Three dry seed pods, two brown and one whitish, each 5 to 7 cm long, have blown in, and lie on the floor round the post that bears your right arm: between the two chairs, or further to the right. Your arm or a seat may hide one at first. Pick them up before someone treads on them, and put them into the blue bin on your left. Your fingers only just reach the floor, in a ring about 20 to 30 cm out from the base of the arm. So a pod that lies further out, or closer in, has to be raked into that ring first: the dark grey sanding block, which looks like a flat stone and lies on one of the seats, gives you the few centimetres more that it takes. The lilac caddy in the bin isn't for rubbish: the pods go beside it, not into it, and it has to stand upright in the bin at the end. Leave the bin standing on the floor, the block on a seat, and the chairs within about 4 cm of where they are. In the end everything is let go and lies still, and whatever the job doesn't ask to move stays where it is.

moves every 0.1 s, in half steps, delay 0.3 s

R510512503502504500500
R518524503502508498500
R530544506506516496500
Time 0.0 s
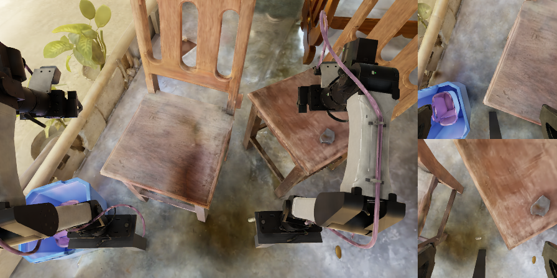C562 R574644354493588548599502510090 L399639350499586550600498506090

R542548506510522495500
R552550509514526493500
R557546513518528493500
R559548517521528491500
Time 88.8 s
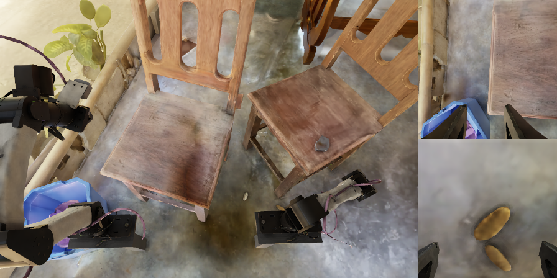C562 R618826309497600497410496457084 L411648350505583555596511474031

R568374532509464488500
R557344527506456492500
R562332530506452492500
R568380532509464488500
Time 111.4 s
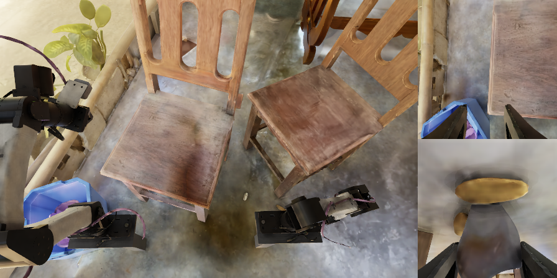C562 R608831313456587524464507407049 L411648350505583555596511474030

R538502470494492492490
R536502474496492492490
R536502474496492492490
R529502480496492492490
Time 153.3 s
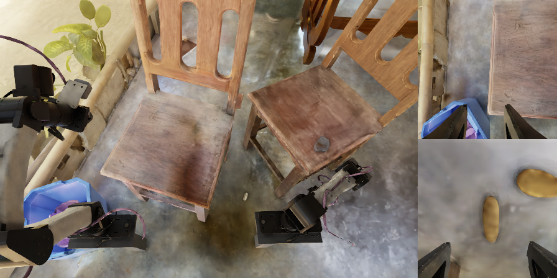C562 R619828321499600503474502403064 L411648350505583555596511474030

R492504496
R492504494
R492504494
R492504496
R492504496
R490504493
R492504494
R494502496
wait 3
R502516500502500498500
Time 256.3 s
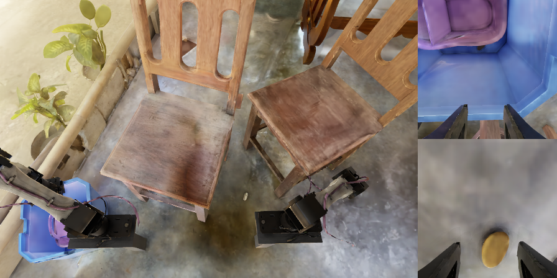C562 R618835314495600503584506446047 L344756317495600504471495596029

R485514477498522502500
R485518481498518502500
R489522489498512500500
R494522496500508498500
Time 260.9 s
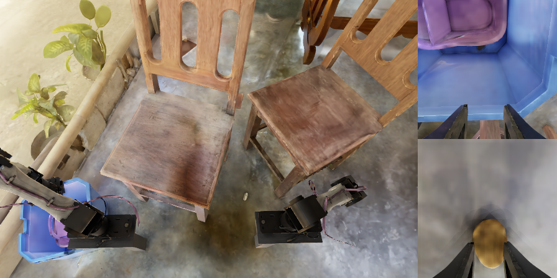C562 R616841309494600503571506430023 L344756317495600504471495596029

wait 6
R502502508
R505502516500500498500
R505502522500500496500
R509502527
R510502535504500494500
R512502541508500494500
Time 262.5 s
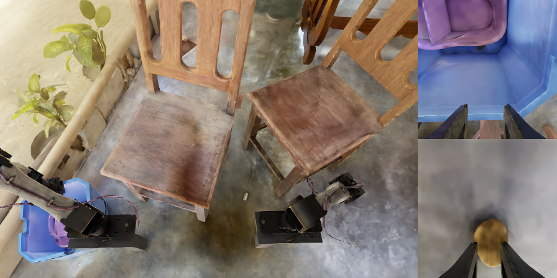C562 R615841309495600498571502430019 L344756317495600504471495596029

R513504555518500495500
R513502555518500495500
R513502557518498495500
R513502561520498495500
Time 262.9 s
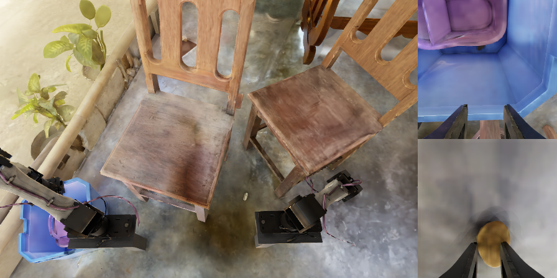C562 R615841311496600496571500429019 L344756317495600504471495596029

R513502559520498497500
R513502557520498497500
R513502553520498497500
R513502551520498497500
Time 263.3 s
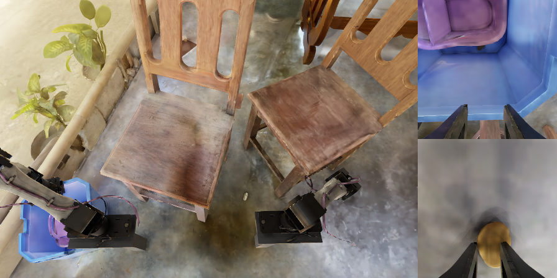C562 R615841312497600496570499429019 L344756317495600504471495596029

R513502551520496497500
R513502549520496497500
R513502549520496497500
R513502549520496497500
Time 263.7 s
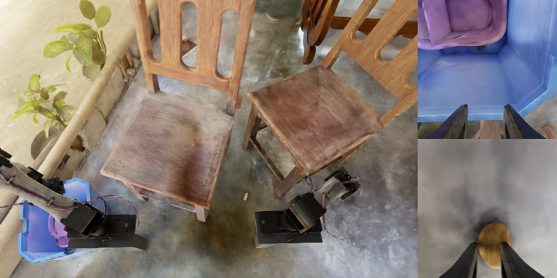C562 R615841313497600496570499429019 L344756317495600504471495596029

R513502549520496497500
R512502543520496499500
R510502537520496499500
R508502531518496501500
R505502524518498501500
R503502518518496503500
R501502514516496503500
R499502514516496503500
R497502510512496503500
R496502504510498503500
R496502502510498503500
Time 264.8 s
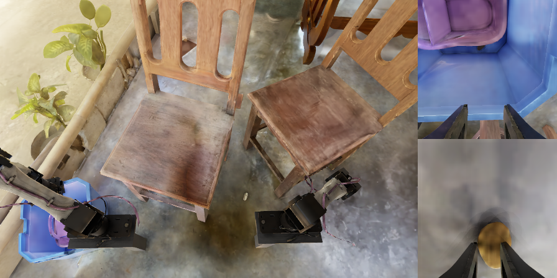C562 R615841313497600498570501429019 L344756317495600504471495596029

R496502504508498502500
R498502504508498502500
R498504504506498502500
R498504504506498502500
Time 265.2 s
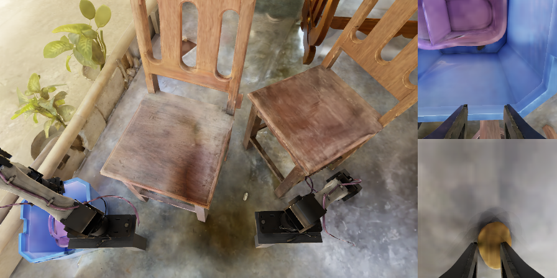C562 R615841313496600500571503429018 L344756317495600504471495596029

R498498504
R498494504
R498494504504498500528
R504494508506498500528
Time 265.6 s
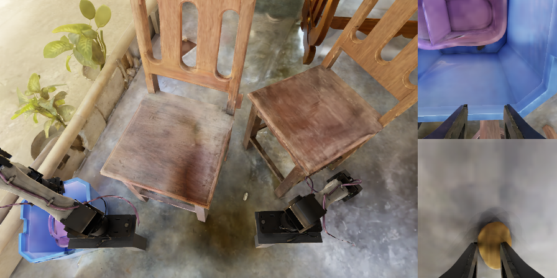C562 R615841313496600501571503429018 L344756317495600504471495596029

R508494502502498498516
R516496495496498496500
R516496495496498496500
R516496495496500496500
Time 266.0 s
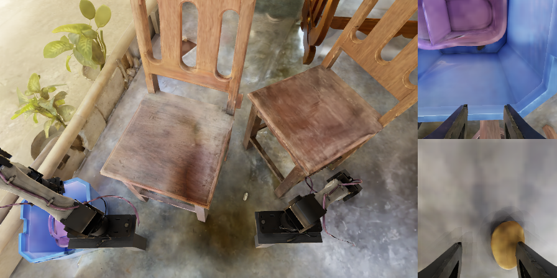C562 R613840315493600506571509430045 L344756317495600504471495596029

R516496495
R514496499
R514494507
R515492513
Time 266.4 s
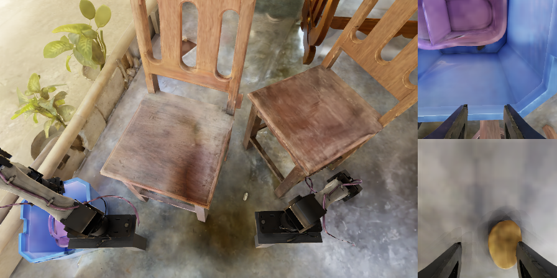C562 R614841314494600504571507430045 L344756317495600504471495596029

R515492515
R515492515
R515492515
R515492515
R515492513
R515492513
R515494511
R515494511
R514494509
R510496507
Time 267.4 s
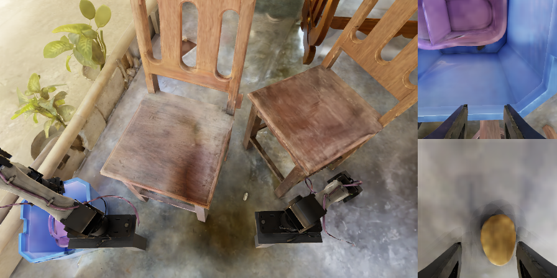C562 R613841312495600502571506430045 L344756317495600504471495596029

R504498502
hold
R496502498
R496502500
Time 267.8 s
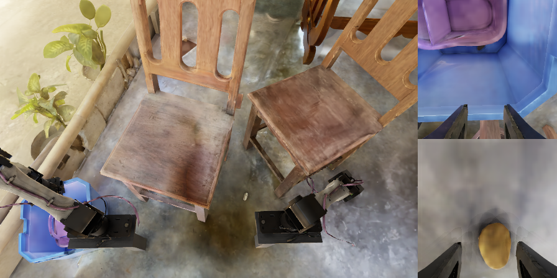C562 R616840314496600503571505430045 L344756317495600504471495596029

R496502500
R496502500
R494502498
R494502498
R496502498
hold
R496502498
R492500492498496502500
R493500486498492502500
R495500486498490502500
R495506486498490502500
R497512486500492502500
R495512488
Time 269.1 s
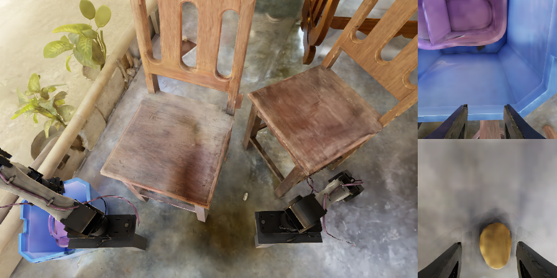C562 R615840313495600503572506431045 L344756317495600504471495596029

R491512485
R483510487
R481510487
R481510487
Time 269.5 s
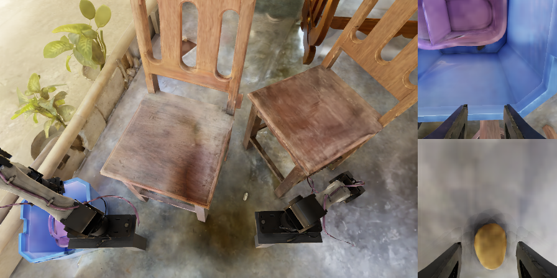C562 R616840313495600503574506433045 L344756317495600504471495596029

R481510487498498504495
R485510489498500502495
R492506494498500502495
R500504498500500500495
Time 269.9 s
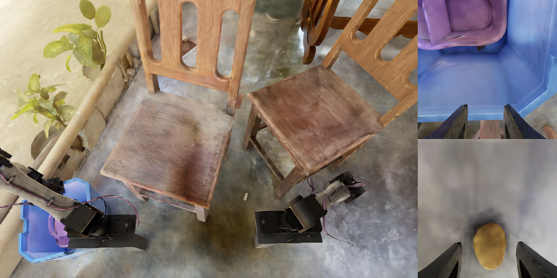C562 R616840312495600503575506434045 L344756317495600504471495596029

R502502498500500500495
R498502498500500500495
R498502498500500500495
R498502500500500500495
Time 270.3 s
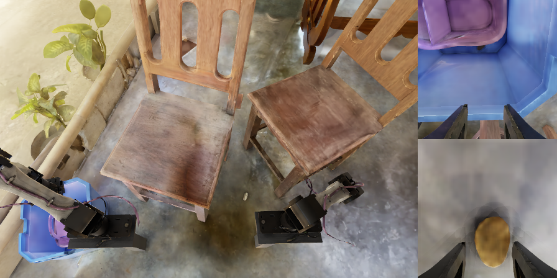C562 R614841311494600503575506434038 L344756317495600504471495596029

R498502500500500500495
R498502500500500500495
R498502500500500500495
R498502500500500500495
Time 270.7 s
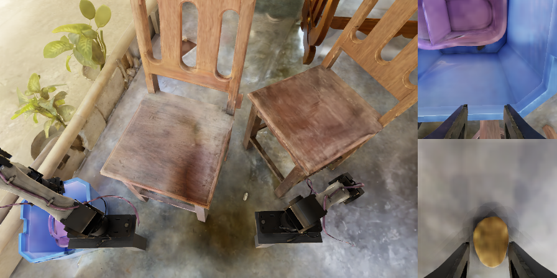C562 R615841311494600503575506434031 L344756317495600504471495596029

R498502500500500500495
R498502500500500500495
hold
hold
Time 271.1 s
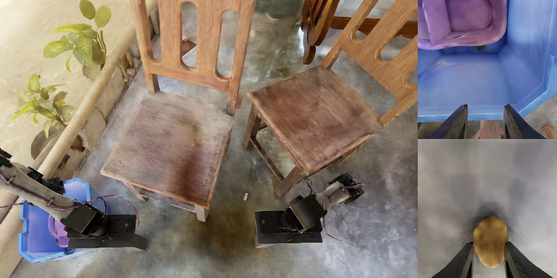C562 R615841311494600503575506434024 L344756317495600504471495596029

R500502500500500500508
R500502500500508500500
R498502500500518500500
R498502500498532500500
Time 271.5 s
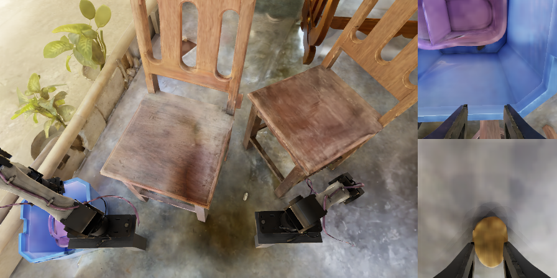C562 R615841311494600503575506434023 L344756317495600504471495596029

R498502500498546500500
R498502500498554498500
R498502500498560498500
R500502500498562498500
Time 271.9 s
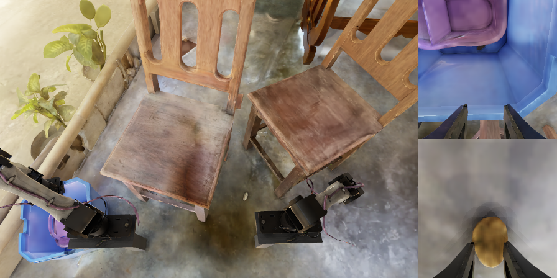C562 R615841311494600503570506429023 L344756317495600504471495596029

R502502500498564498500
R502502500498564498500
R502502500498564498500
R502502500496566498500
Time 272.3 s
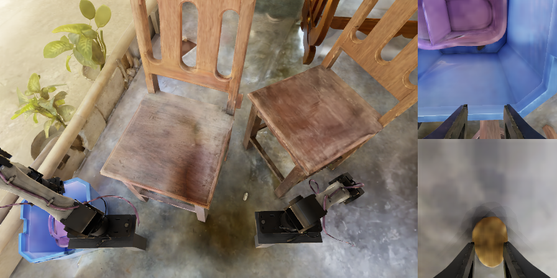C562 R614841312495600503550505414023 L344756317495600504471495596029

R504504500496566496500
R506504500496566496500
R506504500496566496500
R508504502498566494500
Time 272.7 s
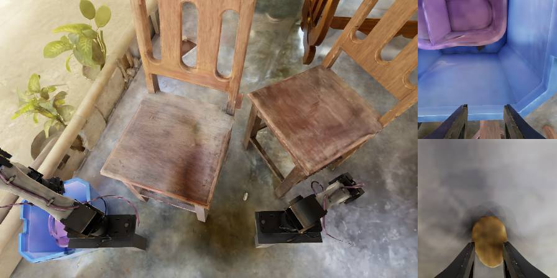C562 R614841312495600503524504403023 L344756317495600504471495596029

R510504501496566494500
R510504501496550494500
R512504501498532494500
R512504499498520494500
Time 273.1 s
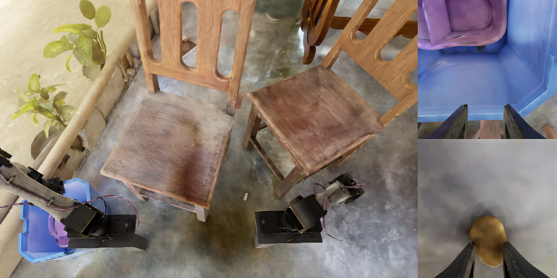C562 R614841313495600503496503400022 L344756317495600504471495596029

R512504499498512492500
R514504499498510492516
R514504499498508492516
R512504499498506494510
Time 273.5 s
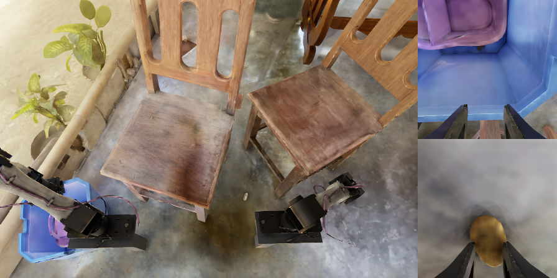C562 R614841313496600504482503402022 L344756317495600504471495596029

R506504496496506496500
R504504494496504498500
R500504492
R496504494
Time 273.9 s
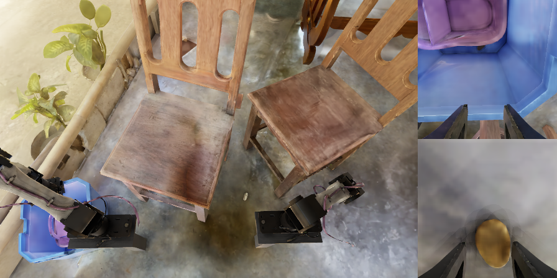C562 R616841314498600505480504402038 L344756317495600504471495596029

R494504494
R492504494
R492504496
R492504496
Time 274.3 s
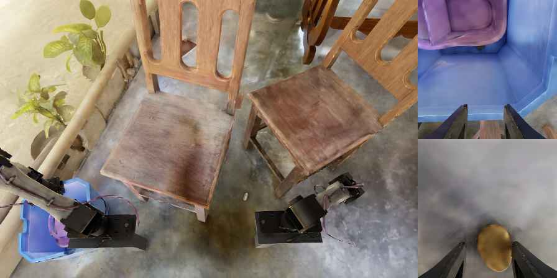C562 R617841314499600504478503402038 L344756317495600504471495596029

R492504496
R492504496
R492504496
R492504496
R494504498
R494504498
R492504498
R494504498
R494504498
R494504498
R494504498
R494504498
R496504498
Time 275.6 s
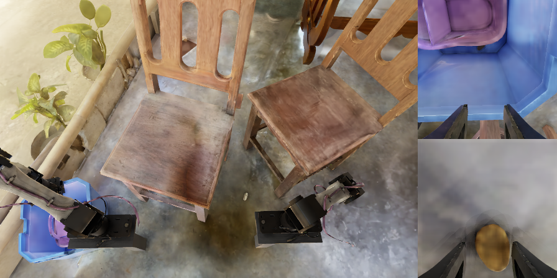C562 R617841313499600503478503402038 L344756317495600504471495596029

R496504498
R496504498
R494504498
R494504498
R496504498
R496504498
R494504498
R496502500504498500524
R496500504508496502524
R498500508512494501513
R497500512516494501500
R495498516518492501500
R495496516520490501500
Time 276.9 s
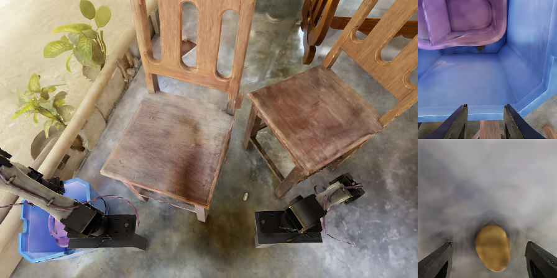C562 R617841313499600504479504402061 L344756317495600504471495596029

R495496514522488501500
R495496512522488501500
R501496518516490499500
R503498526510492499500
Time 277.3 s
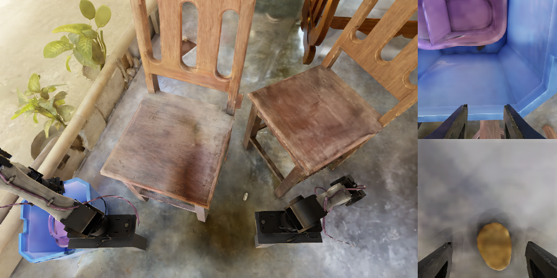C562 R616841314498600510482509402061 L344756317495600504471495596029

R504498534508494496500
R506500538506496496500
R506500540504498496500
R508500539
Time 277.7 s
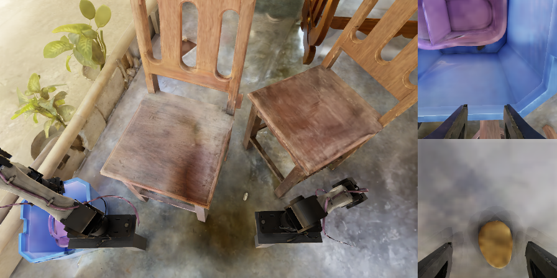C562 R616840314497599515485514402061 L344756317495600504471495596029

R510500537
R506498532502504498500
R504498532
R500498532502504498500
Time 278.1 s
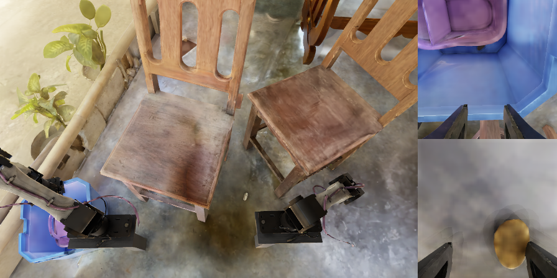C562 R616840319499599516488515402061 L344756317495600504471495596029

R505498526
R505498518
R505498512
R505498512
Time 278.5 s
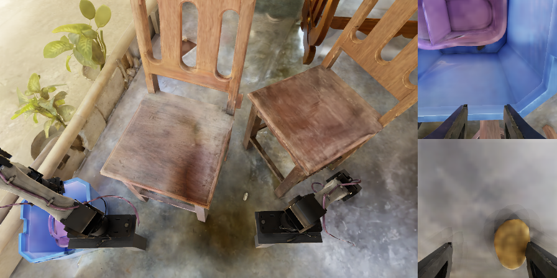C562 R616840322499599516488516402061 L344756317495600504471495596029

R506496504
R504492496
R501484482490502499500
R500478472478500501500
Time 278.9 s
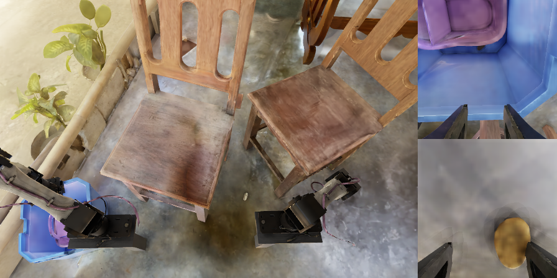C562 R616840323499599516487516402061 L344756317495600504471495596029

R513466485476500499495
R538454506480500495495
R555456525488500491495
R572456538497500488500
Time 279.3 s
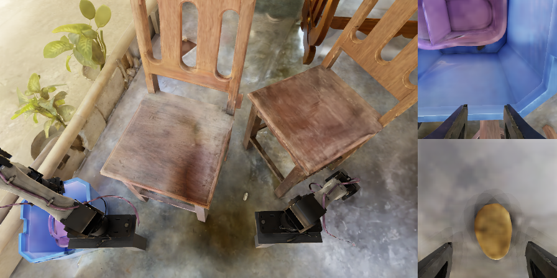C562 R611841317496600509486508401060 L344756317495600504471495596029

R589458547503502484500
R591460551505502482500
R589460551505500484500
R585462549505500484500
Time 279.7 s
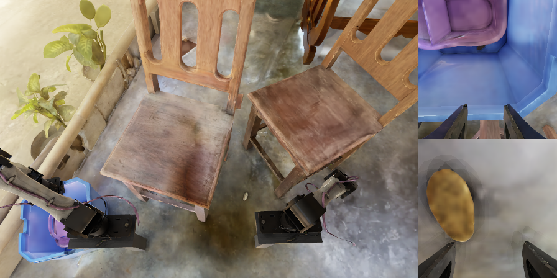C562 R606840314493600501487500401056 L344756317495600504471495596029

R581464549507500484500
R570470542507500486500
R546480531504500492500
R523490515
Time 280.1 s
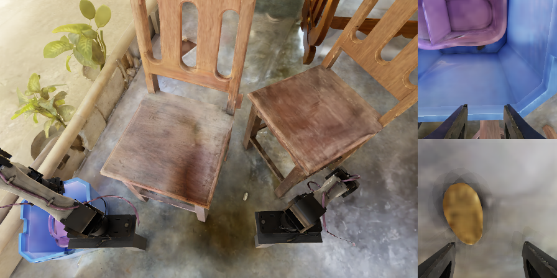C562 R610838316495600501487501401056 L344756317495600504471495596029

R506498504
R496502498
hold
hold
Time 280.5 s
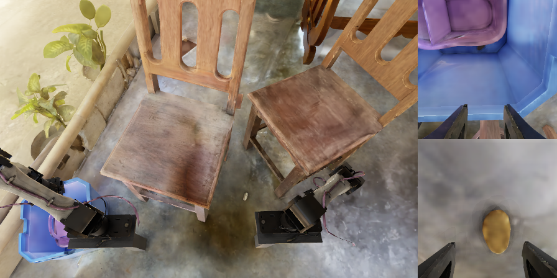C562 R617835320500600504487504401056 L344756317495600504471495596029

hold
hold
R498512500502498498509
R496520500502496498509
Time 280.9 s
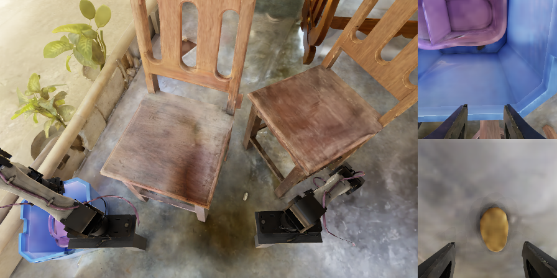C562 R617835320499600503487503401056 L344756317495600504471495596029

R494526500502494498505
R484524493
R475524487498492502500
R475524487498492502500
R479526489500490502500
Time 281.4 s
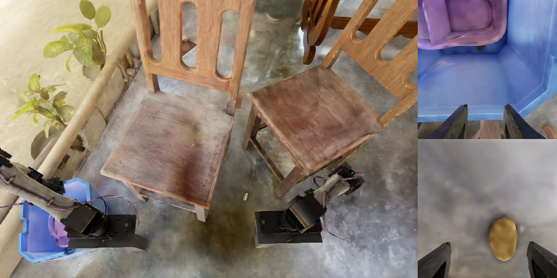C562 R619837322501600505487505401064 L344756317495600504471495596029

R481528489500490500500
R481524489500492502500
R481518489500494502500
R483512489498494502500
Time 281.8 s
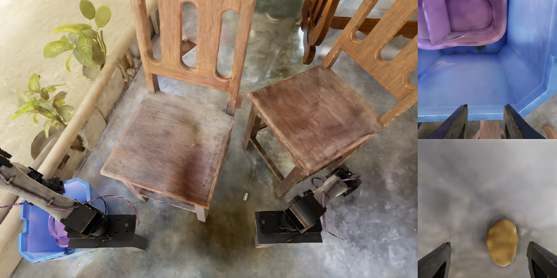C562 R618839321501600505489505401064 L344756317495600504471495596029

R484510491
R484510491
R482510491
R485510489
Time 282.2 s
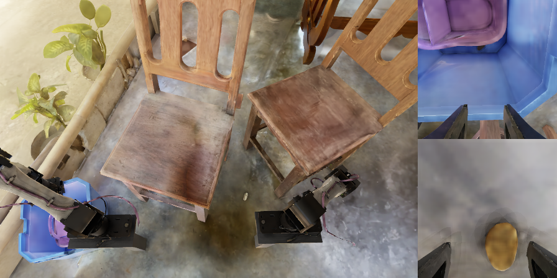C562 R618840321502600505490505401064 L344756317495600504471495596029

R488508491
R496504498
hold
hold
